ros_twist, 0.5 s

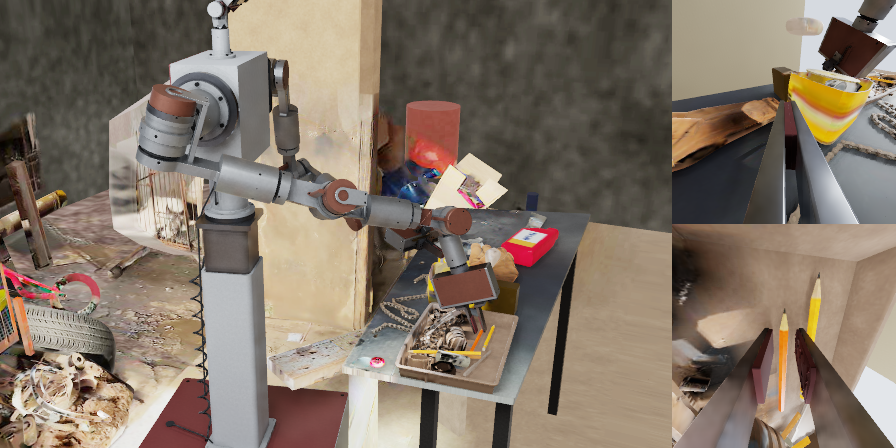R 676 -93 20, 36 -11 -93, 90 -22 38, 17. L 564 204 97, 73 -65 -21, -67 -75 0, 0. Base. Camera 576 -1790 908, -15 93 -34, 99 16 0

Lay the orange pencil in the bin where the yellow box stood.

right_twist: {linear: {x: -0.013, y: 0.005, z: 0.032}, angular: {x: 0.03, y: 0.02, z: -0.04}}
right_gripper: {position: 0.009}
left_twist: {linear: {x: 0.000, y: 0.000, z: 0.000}, angular: {x: 0.00, y: 0.00, z: 0.00}}
left_gripper: {position: 0.000}
cmd_vel: {linear: {x: 0.000, y: 0.000}, angular: {z: 0.000}}
